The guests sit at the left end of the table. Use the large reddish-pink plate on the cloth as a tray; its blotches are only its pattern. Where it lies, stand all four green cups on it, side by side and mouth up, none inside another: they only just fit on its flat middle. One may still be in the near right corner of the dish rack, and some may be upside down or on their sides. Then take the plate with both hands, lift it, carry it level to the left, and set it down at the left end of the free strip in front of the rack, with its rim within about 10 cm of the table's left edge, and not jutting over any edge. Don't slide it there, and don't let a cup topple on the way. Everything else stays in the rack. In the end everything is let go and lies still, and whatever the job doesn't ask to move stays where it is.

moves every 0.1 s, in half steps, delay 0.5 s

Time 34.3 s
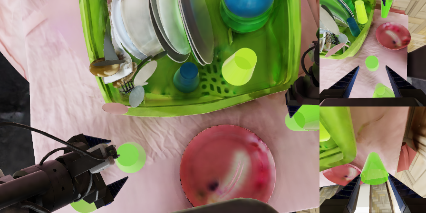C579 R580717283499596473600499495076e616628259 L476712261562572531544500410084e385637202

R472496466500494500490
R462498452500494500490
R456498440501492502490
R472498461
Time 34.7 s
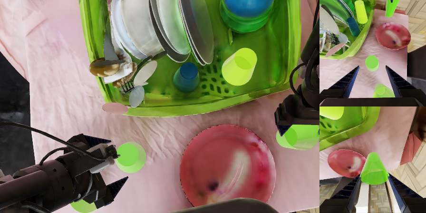C579 R571710272500596473600499499076e617623257 L476712261562572531544500410084e385637202

R470498462500494500490e495522508
R466500455500494500490e490528514
R464500452499492503490
R474500465
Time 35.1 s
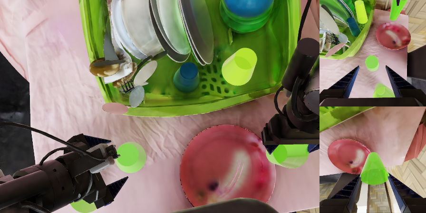C579 R564709262501596473600499502076e617623257 L476712261562572531544500410084e385637202

R485498478
R489504483
R487508483
R487508483500496500490
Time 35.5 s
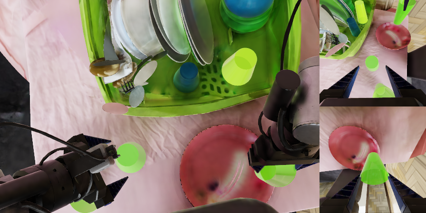C579 R557709253502596473600499505076e615627260 L476712261562572531544500410084e385637202

R491506486
R493506488
R493506488
R491504488
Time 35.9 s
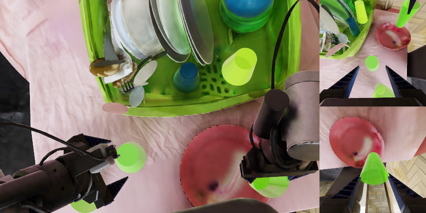C579 R554710248502596473600499506076e614629262 L476712261562572531544500410084e385637202

R493504488
R497504493
hold
hold
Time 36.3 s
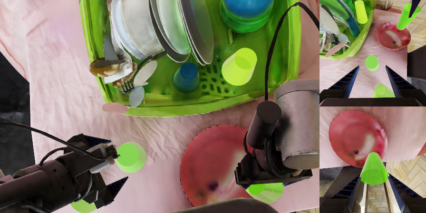C579 R552711246502596474600499507076e612632263 L476712261562572531544500410084e385637202

hold
hold
R499516503 L507518508
R497532503 L516538513
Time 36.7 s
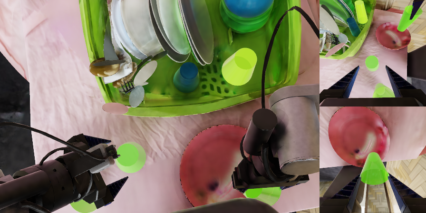C579 R551712244502596474600500508076e611634264 L476712261562572531544500410084e385637202

R497534503 L517542511
R499530503497500499490 L513540506
R499526503 L510534505
R498524501 L510530503
R498518501 L507524502
R498514501 L504520500
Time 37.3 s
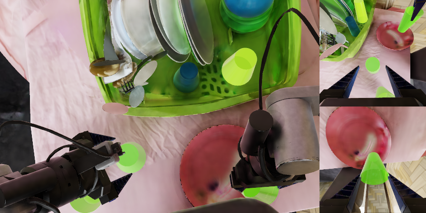C579 R550716244503597474600499508076e611636264 L478716263562572532544501410084e386643204

R499508503500500500516 L503512501498500501460
R501504502500500500516 L500504500498500501460
R501502502500500500513 L499500498500500500460
L499500498500500500460
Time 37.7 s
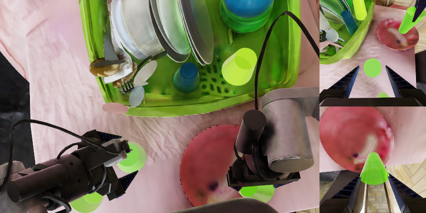C579 R550721245503596473600499508076e609640264 L481723264562572532544501410084e388650205

L500500500500500500460
L498500501500500500460
hold
L498476501497498497490
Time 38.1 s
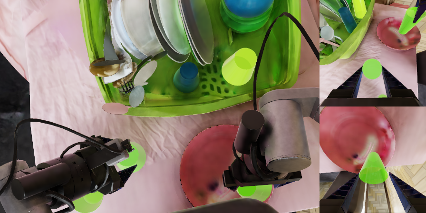C579 R550723245503596473600499508090e609641265 L481725265562572531544500410056e389652206

L500452500494496496490
L501448508487492488490
L503456507477488479490
L498466518477484479490
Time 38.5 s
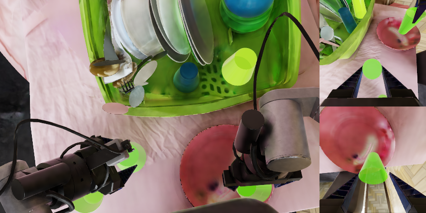C579 R550723245503596473600499508091e609641264 L481725264562572531544500410056e389651206

L499470520477484479490
L501472519474486478490
L499474520475484480490
R500472504 L500476517475484480490e504520494
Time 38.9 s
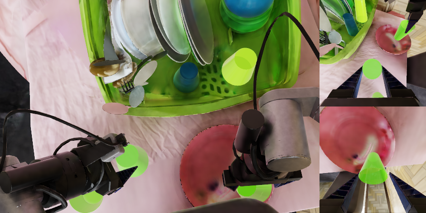C579 R550723245503596473600499508091e609641264 L482716264568569526549484414056e387646207

R498446507 L501476515474486478490e506526493
R490438525505502513500 L501478515476486477490
R484438536506506526500 L501482515478486481490
R489458528505506519500 L501488508484490487490
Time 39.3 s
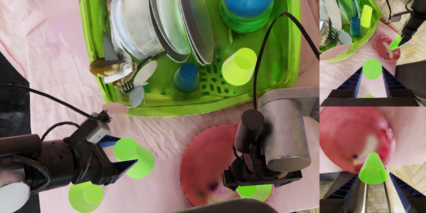C579 R550723245503596473600499508091e609640264 L483710266575562521553462424056e387644207

R484472536504506522500 L501486508482488486490
R473470547501506532500 L502482510475486480490
R473470558505512535509 L502480512474486476490
R472470551505512535509 L501480513474484476490
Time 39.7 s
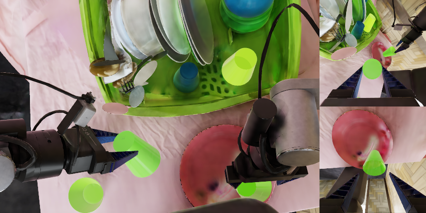C579 R548712248496596473600506507091e612633263 L483705269582553519552441439056e388648207

R472468545505512535505 L501480513472484478490
R471466541505512535500 L502480512472484478490
R474466538504510533500 L502480512474484476490
R475464535504510533500 L502480510474486476490
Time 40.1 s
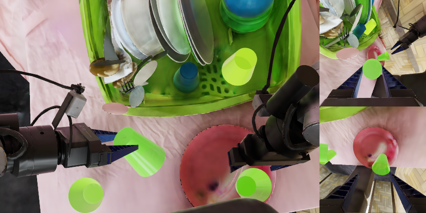C579 R543705256475594476596527503093e618623255 L484702270587545518548425454056e389650206

R474464533505510535500 L502480510472486478490
R473464530503510535500 L502478512472484478490
R473462530502510533500 L502478512474484476490e508524482
R471460530504510533500 L502478512474484476490e510526481
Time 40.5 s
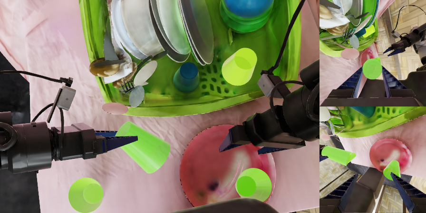C579 R536698265449584481585552498099e622616247 L484697273592533521538410476056e390654205

R470458527503510535500 L502476512472484477490
R468456523503510535500 L502474512474484478490
R470456511503510531500 L506476510477486479490
R476458499501506525500e506510487 L505480509480490482490
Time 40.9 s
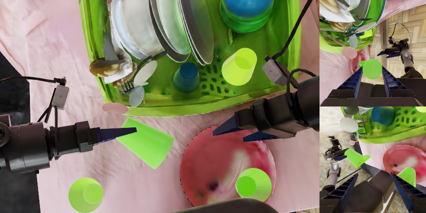C579 R530689271427567487568573495099e623613244 L485692275594522525523403499056e391657203

R479466491501504519500e508514486 L503482507484492487490
R485476495501502513500 L501488504491494493490
R484488491499500509500 L501488504493496492490
R479492491501502508500 L500488506490496491490
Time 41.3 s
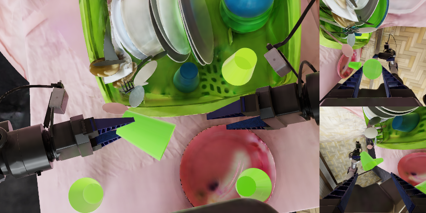C579 R523679276411546495546589493099e624614242 L486688277594512533505402521056e392660200

R480492488501502508500 L500488506493494492490
R483494489500500506500e507532491 L501490504493496494490
R486494492e508538488 L503490503494498496490
R488492496500500506500 L501492504496496495490
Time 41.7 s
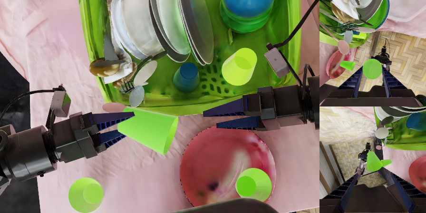C579 R519674276406534498534594493099e625616240 L486684278593507537495405531056e392661198

R487492494500500506500 L501492504496496495490
R489496494 L501492504494498496490
R489496494500500504500 L501492502496498495490
R494496496e503526490 L501496502
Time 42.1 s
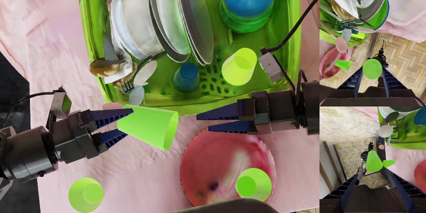C579 R516673274405530499530595493099e626621239 L487682279592505539490407536056e392661197

R499498496e503518490
R499496498
hold
hold
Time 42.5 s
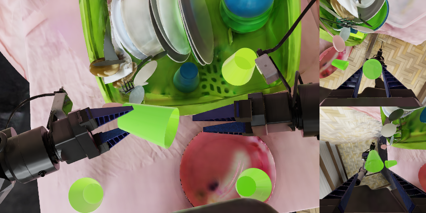C579 R514672274404527500527596493099e627625238 L487681280591504541486409539056e392662197

hold
hold
hold
hold
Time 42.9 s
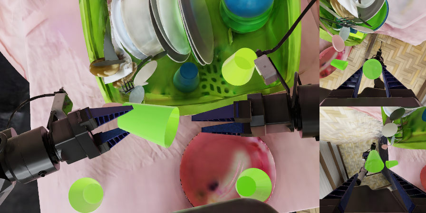C579 R513672274403526500526596493099e627628238 L487681280591503541485409539056e392662197

hold
R475508497
R455514496499502498500
R464506495
R471504496
R472508500e490528514
R473506497
R478504500
R487502499
R489502500
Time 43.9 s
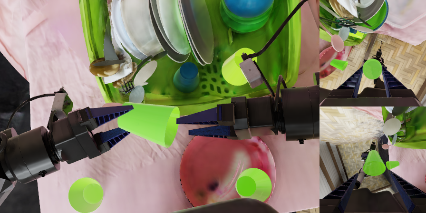C579 R506674273404527501527596492099e626632241 L487681280591503541485409539056e392662197

R487504501
R485504501
R485504501
R485504501
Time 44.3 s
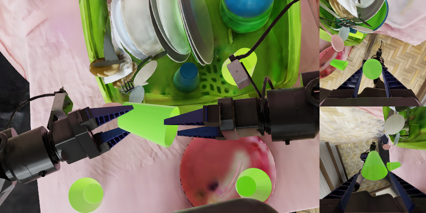C579 R502675273404527501526596492099e624636244 L487681280591503541485409539056e392662197

R492502501
R498500501500500500460
R501500502500502500460
R501500502500502500460
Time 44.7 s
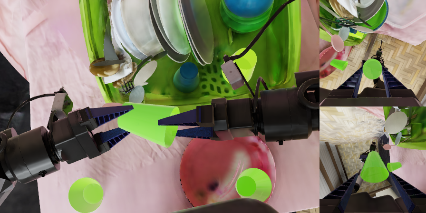C579 R499676273404527500526596492099e623638245 L487681280591503541485409539056e392662197

R500500500500500500460
R500500500500500500460
R501500502500500500460
hold
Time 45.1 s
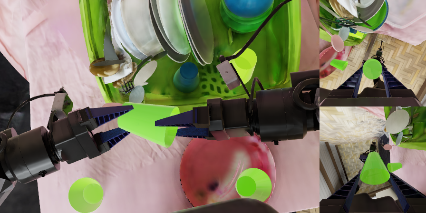C579 R498676273404527501526596492081e622639247 L487681280591503541485409539056e392662197

hold
hold
hold
L500500500500500500529
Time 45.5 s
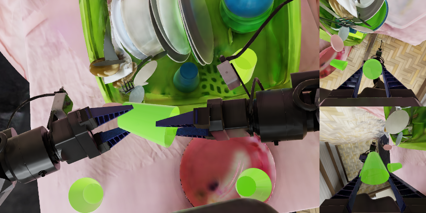C579 R498676273404527501526596492077e622639246 L487680280591503542485409539056e392662197

L500500500500500500529
L500500500498500501523
L500500500498500501505
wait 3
L476502499
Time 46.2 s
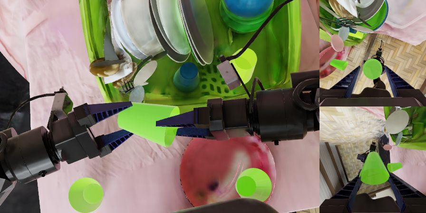C579 R498676273404527501526596492077e622638246 L487681280591503542485409539083e392662197

L449506496
R525498499498500494490 L435516493489498511500
R551494498496502489490 L434520485477500519500
R558514495491504478490 L451520472474500521500
R556536489488502468490 L467524463474500521500e480432482
R549540488486502465490 L478524459472502521514e485434489
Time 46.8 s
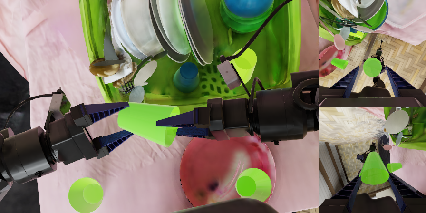C579 R498676273404527501526596492077e623637246 L484681279591503541485409539083e391659196

R543538488486504465490 L478522464472502521514
R541534489487502466490 L480522465474502523508
R539532489487502466490 L480524465474500523500
R538530492489502466490 L482522464472502521500
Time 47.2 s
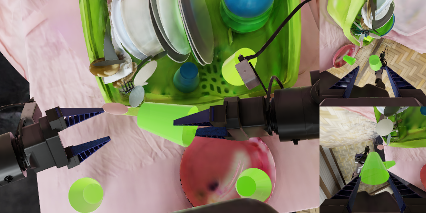C579 R508678273408539501538592487077e625627243 L472685275589522539497416554083e386646193

R537530490489502466490 L482520464472502521500
R536530493487502466490 L481518467474502523500
R535528491487502466490 L480520465474502523500
R536528495489504466490 L483520466474502521500
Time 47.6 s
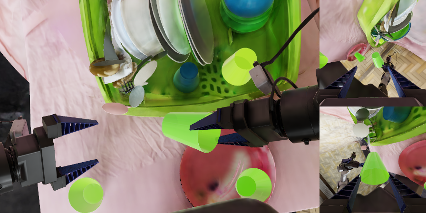C579 R517686271421561498560576476077e623616244 L467691267584544532510430570097e384632193

R536530495487504466490 L482520464472502521500
R538532494488502468490 L480520465472502521500
R541532495488502468490 L480520465474502521500
R540532493488504468490 L480520465476502520500
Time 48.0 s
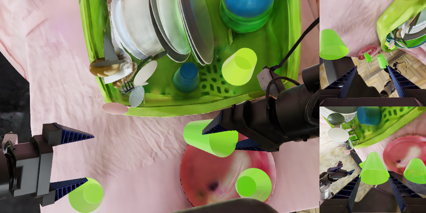C579 R526694269440580492577555468077e622616247 L463696259575563520520449584098e384622195

R535528495489504472490 L483518468480502516500
R528522494492502479490 L487516473483502513500
R520522497494502485490 L493516481488502509500
R516520496496500489490 L498516490493502505500
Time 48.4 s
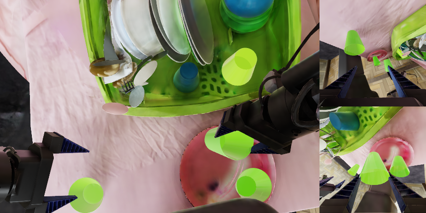C579 R535700267462591486587530461077e619622254 L458700252564577504527473592098e384620197

R512518498497500493490 L498516490493500505500
R508514499498502494490 L499512492493500505500
R507512497496502495490 L500510494
R507510497498500494490 L499508496496500501500
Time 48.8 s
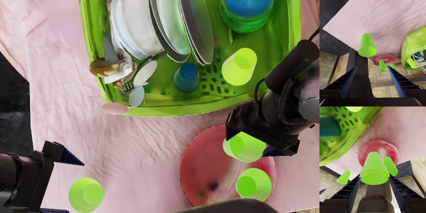C579 R542706266479596480590511458077e616627259 L454704245554584492530489595098e384622200

R506510500498500494490 L499510496
R506510498498500494490 L500510496497500503500
R506510500 L500508496495500504500
R504504499 L501504497
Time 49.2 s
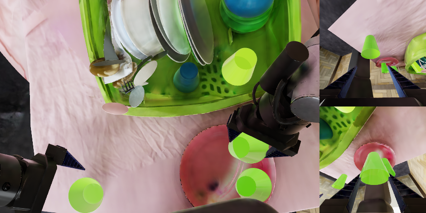C579 R544710266484596478590505457077e614629261 L454707243551585488531495595098e384624201

hold
Re500510500
Re500510500
hold
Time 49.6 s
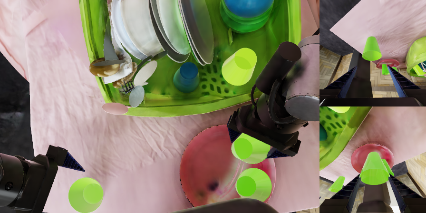C579 R545712266488596477590501457077e613631262 L453709242550586486531498595098e384626202

hold
hold
R497518497499500498490 L507522497
R493534494 L516542496
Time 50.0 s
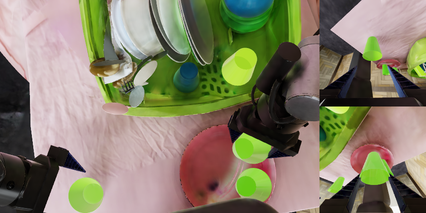C579 R546712266489597476590500457077e613632262 L454709242549586485531499595098e384626203

R496536491 L519546493
R497532493 L514542492
R498528494 L510536494
R498524494 L509532495
R500520496 L507526497
